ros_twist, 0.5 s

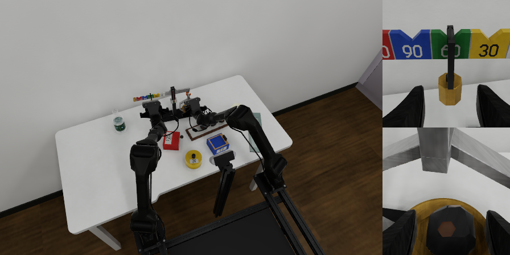R 561 -128 50, 88 -1 -47, -2 -100 0, 50. L 556 83 173, 96 -15 -26, -15 -99 0, 39. Camera -316 243 1181, 53 -23 -81, -40 -92 0

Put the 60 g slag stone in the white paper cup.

right_twist: {linear: {x: 0.000, y: -0.001, z: 0.003}, angular: {x: 0.00, y: -0.01, z: -0.01}}
right_gripper: {position: 0.022}
left_twist: {linear: {x: 0.000, y: 0.000, z: 0.000}, angular: {x: 0.00, y: 0.00, z: 0.00}}
left_gripper: {position: 0.040}
